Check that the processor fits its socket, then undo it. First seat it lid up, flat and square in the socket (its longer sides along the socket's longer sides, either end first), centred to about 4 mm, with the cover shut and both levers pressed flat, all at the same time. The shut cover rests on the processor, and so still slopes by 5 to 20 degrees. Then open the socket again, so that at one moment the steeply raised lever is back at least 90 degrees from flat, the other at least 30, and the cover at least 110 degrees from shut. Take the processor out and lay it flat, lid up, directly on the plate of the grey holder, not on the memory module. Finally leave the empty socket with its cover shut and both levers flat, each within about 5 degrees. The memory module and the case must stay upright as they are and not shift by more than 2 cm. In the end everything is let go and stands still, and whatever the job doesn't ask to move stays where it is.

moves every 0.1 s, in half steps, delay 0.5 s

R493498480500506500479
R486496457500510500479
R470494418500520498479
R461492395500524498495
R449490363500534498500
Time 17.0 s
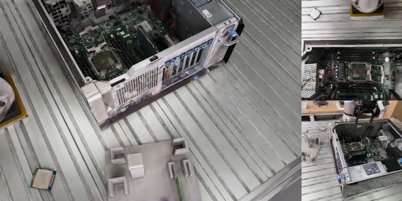C563 R469597358496600497450500587087

R446488348500536498500
R441496336501540496500
R441502336501538496500
R444524347500536498500
R448540357500532498500
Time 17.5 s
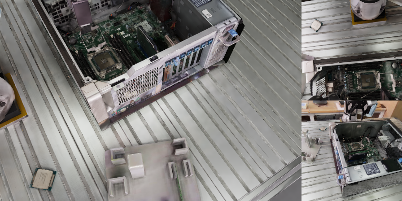C563 R463596339496600498464500593066

R453570370500528498500
R455588377500526498500
R460614391500522498500
R464628400500520498500
R469624420500516498500
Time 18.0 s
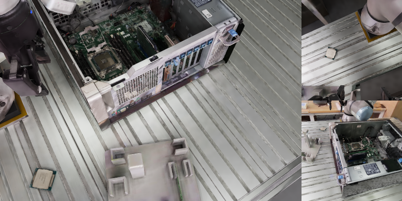C563 R450598304498600500493500600066

R476610434500512500500
R483578454500508500500
R488558466
R494526484
R498512493
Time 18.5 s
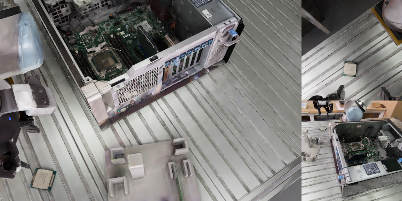C563 R442620281500600500509500600066

hold
hold
hold
R497516505500502500500
R496532509
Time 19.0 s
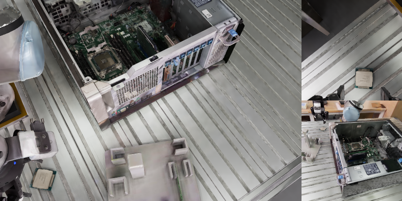C563 R439635272500600500514500599066

R493554513
R493564513
R494562509
R497552505
R500534502
R500526502
R500512500
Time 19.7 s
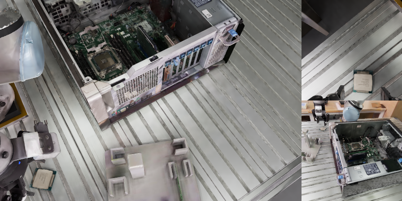C563 R438641273500600500515500599066

R500506500
R500500500500502500463
R500498500500502500463
R500500500500502500464
R500500500500500500479
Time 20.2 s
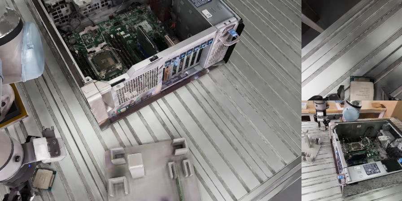C563 R437651274500600500515500599066

R500500500500500500485
R500500500500500500485
R500500500500500500485
hold
hold
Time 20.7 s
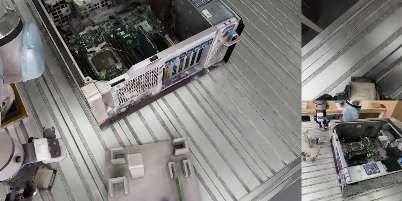C563 R437651274500600500515500599045

hold
R501478502
R501456502
R507416512500504500490
R511396523500506500490
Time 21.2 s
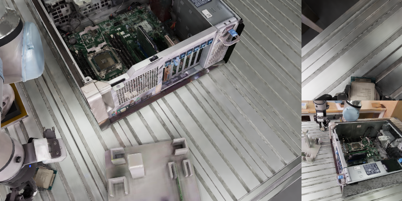C563 R437651274500600500515500599045

R521370549500512500490
R527362565498516500490
R532354576498520500490
R532354576498520500490
R533372579500520500490
R533392581500520500490
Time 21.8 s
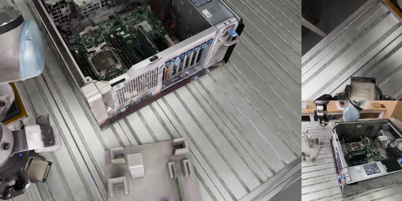C563 R439633279500600501519499598045

R537424590500524500490
R539440597500528500490
R548466618500536500490
R553480629500542500490
R561494650500548500490
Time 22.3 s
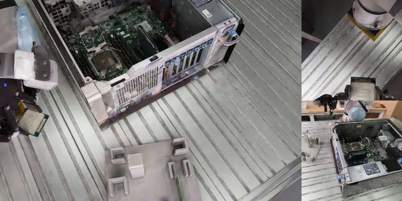C563 R446603297500600500534500594045

R563496657500550500490
R559500649500546500490
R554500636500542500490
R543510604500534500490
R534518583500528500490
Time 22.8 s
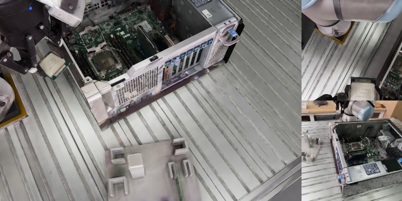C563 R457595323500600500560500580045

R523540554498518500490
R518552542499514498490
R509586521500508500490
R502608509500506500490
R492622498
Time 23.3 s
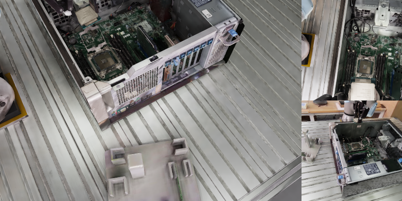C563 R468596351499600500581500558045

R489618493
R487592493
R489568493
R493532496
R497514497
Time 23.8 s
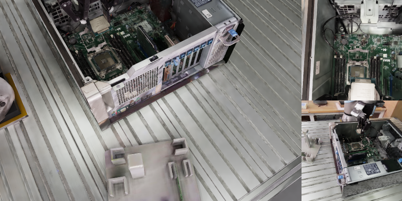C563 R470616357500600500585500552045

hold
hold
R498518500
R498536501
R498552501
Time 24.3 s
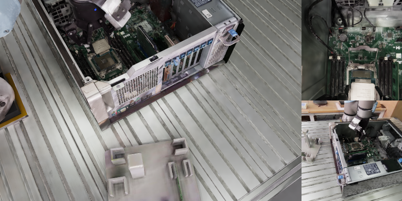C563 R468629356500600500585500552045

R500554502
R500548502
R500542502
R500530500
R500524500
R500512500
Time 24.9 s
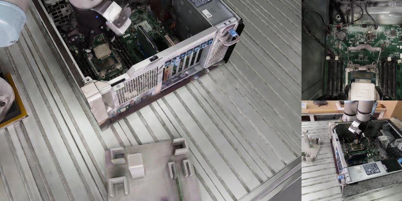C563 R468637356500600500585500552045

R500504500
R498500500500502500514
hold
hold
R502500500500500500496
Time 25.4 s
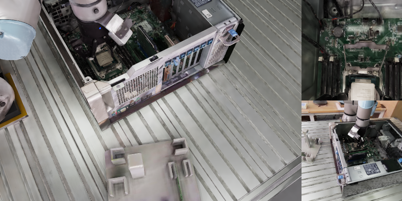C563 R468643356500600500585500552045

R502500500500500500490
R500500500500500500490
R500478500
R500458500
R495438511
